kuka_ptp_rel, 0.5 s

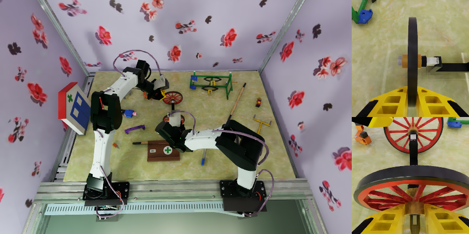R joints 60 109 55 4 44 39, 318 1 66, 84 5 -55, 5 -100 -1, 21. L joints -17 138 120 -55 43 65, 476 54 88, 2 -71 -71, -100 -4 1, 8. Camera -106 -5 847, 50 -1 -86, -1 -100 0

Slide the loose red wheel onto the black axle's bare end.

R: PTP_REL {A1 -0.01, A2 0.11, A3 -0.02, A4 0.12, A5 0.00, A6 0.00}
R: GRIP(10.2)
L: PTP_REL {A1 0.02, A2 0.09, A3 0.09, A4 -0.01, A5 0.01, A6 0.03}
L: GRIP(0.0)
